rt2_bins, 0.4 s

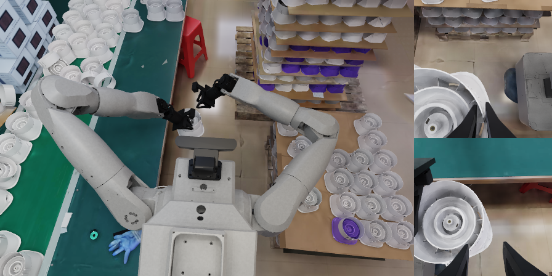R 572 59 481, 0 65 -76, 100 -2 -1, 35. L 461 91 427, -1 -65 -76, -100 1 0, 9. Camera -187 -15 1496, 49 2 -87, 5 -100 1

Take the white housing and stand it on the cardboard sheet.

0 126 158 118 128 127 129 153 128 128 128 128 128 128 255
